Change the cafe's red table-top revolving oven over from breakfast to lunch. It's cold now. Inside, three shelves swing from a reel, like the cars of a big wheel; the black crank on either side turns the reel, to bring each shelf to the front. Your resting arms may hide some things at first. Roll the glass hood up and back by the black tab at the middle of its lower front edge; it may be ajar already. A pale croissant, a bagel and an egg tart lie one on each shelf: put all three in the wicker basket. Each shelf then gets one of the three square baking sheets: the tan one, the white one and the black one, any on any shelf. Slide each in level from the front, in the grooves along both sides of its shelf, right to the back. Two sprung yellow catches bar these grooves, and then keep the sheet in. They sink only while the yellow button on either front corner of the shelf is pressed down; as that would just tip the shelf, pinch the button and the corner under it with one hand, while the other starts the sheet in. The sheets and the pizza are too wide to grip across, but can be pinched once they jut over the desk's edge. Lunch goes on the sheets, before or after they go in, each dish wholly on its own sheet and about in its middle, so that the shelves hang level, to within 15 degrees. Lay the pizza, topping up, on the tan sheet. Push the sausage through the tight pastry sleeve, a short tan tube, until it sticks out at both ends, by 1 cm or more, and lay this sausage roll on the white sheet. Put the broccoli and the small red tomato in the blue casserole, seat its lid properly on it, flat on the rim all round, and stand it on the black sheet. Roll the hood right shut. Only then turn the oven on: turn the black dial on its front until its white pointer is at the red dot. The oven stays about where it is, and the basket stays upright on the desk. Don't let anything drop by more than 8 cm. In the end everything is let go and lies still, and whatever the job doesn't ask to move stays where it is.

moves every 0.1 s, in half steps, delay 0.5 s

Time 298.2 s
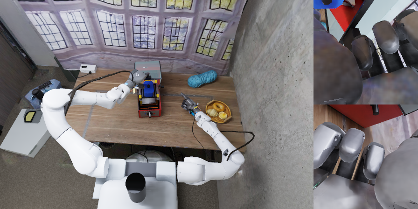C559 R561794450417483553488412454083e616746314 L491749444514588545527453584071e400672353

L507566435498508499500
L507566440497506501500
L506572441496506500500
L506578446498508499500
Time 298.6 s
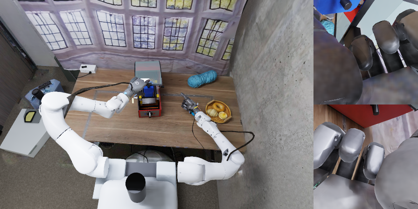C559 R561794450417483553488412454083e616746314 L492754434517586548529449581071e397676352

L504576449498506499500
L502580453496506500500
L502584457498506499500
L500578463
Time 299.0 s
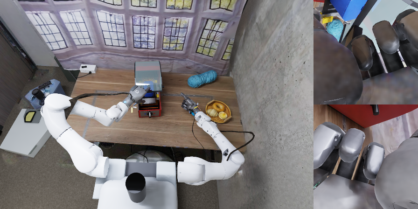C559 R561794450417483553488412454083e616746314 L493763425519584551532446578071e396682354

L499582469497504501500e493572505
L498584476500506500500e489580498
L492582477498504499500
L493580484
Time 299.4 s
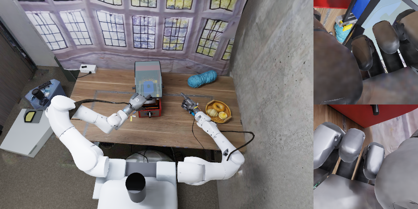C559 R561794450417483553488412454083e616746314 L494774418524582552534443574071e397692357

L496570491500504500500
L497562494e491560488
L497550494500502500500e486556480
L496536495
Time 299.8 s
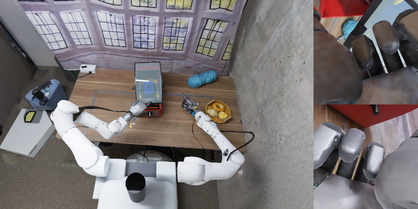C559 R561794450417483553488412454083e616746314 L494788414526581553537441572071e397704359

L497530498498500499500
L500524500
L500524500e490528485
L501522498500502500500e488530481
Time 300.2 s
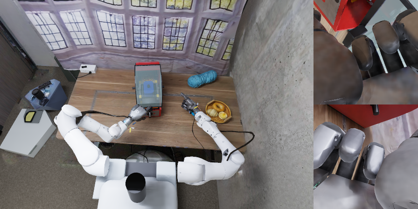C559 R561794450417483553488412454083e616746314 L494798413528580553539440570071e397713358

L497516501
L497516501
L499514502
L500518500501502498500
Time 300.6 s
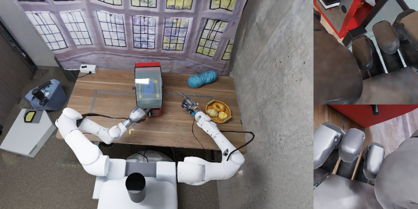C559 R561794450417483553488412454083e616746314 L494802413529580553539439569071e396719356

L502514501e492520486
L501510498e491516488
L498506499
hold
